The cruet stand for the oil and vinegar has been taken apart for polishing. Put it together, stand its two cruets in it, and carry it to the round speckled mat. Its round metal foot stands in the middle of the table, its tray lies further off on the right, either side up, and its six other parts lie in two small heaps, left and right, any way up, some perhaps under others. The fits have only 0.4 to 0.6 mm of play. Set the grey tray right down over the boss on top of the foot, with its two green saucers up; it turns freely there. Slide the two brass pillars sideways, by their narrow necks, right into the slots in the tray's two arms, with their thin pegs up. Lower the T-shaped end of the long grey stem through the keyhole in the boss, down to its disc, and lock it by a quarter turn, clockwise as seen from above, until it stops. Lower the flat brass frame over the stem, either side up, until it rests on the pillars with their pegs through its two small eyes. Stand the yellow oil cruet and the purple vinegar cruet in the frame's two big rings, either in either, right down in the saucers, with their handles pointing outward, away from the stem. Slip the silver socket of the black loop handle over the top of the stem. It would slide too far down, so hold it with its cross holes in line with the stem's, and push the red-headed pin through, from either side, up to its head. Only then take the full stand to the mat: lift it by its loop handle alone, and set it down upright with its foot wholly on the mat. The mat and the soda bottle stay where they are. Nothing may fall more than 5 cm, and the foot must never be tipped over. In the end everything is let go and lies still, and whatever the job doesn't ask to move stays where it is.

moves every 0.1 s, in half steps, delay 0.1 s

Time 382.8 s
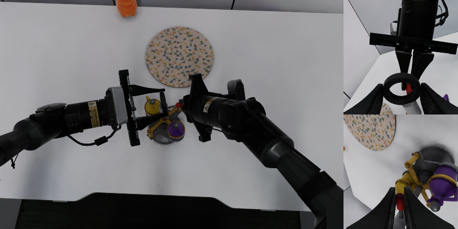C572 R509683312456580542518553417009 L494671311597517518511538408045

L502498494500510500490
L502498494502494500490
L502500496502482500490
L502500496502476500490
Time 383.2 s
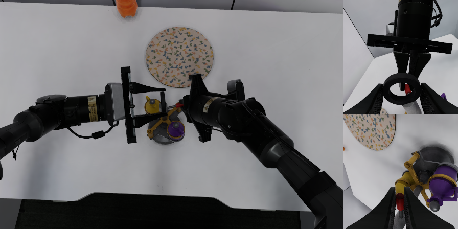C572 R508683312456580542518553417009 L494671311598517513506538408045

L502500498500472500490
L502500498500470502490
L502502500500470502490
L502502500500470500490
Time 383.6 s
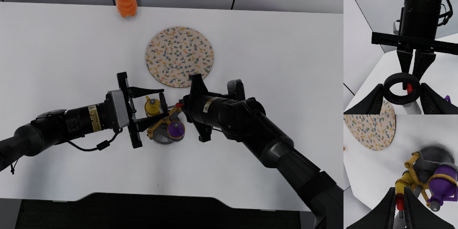C572 R509683312456580542518553417009 L494671311595516527519539410045

L502502500500470500490
L500502500500470500490
L500502498498482502490
L498502498498494502490
